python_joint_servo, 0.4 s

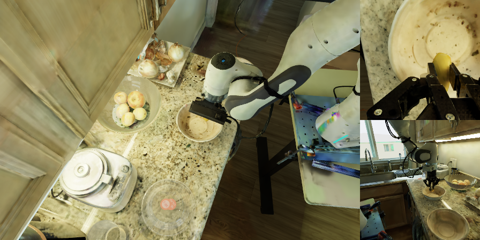R joints 21 21 -20 -131 15 152 99, 536 -4 93, 2 1 -100, 94 -34 2, 23. Camera 622 471 961, 3 -45 -89, -100 -8 0
arm.servo_j([0.363, 0.362, -0.349, -2.286, 0.261, 2.657, 1.723])
arm.gripper.move(0.023)

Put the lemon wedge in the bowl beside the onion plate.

arm.servo_j([0.260, 0.284, -0.376, -2.377, 0.210, 2.658, 1.438])
